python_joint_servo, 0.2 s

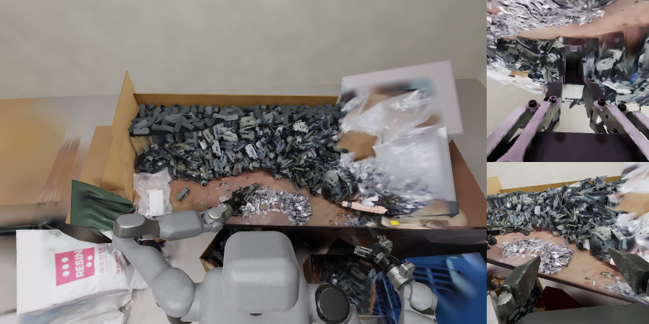R joints -138 58 96 117 62 0 -48, 293 -445 243, 88 38 -27, 39 -92 -2, 88. L joints -11 -46 80 -104 106 9 24, 566 -13 106, 72 -61 -32, 65 76 0, 25. Camera -104 38 1316, 57 0 -82, 0 -100 1
right.servo_j([-2.405, 1.018, 1.672, 2.045, 1.077, -0.002, -0.833])
right.gripper.move(0.088)
left.servo_j([-0.185, -0.799, 1.393, -1.823, 1.857, 0.154, 0.417])
left.gripper.move(0.025)

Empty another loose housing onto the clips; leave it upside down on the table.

left.servo_j([-0.194, -0.628, 1.394, -1.847, 1.872, 0.168, 0.299])
left.gripper.move(0.001)
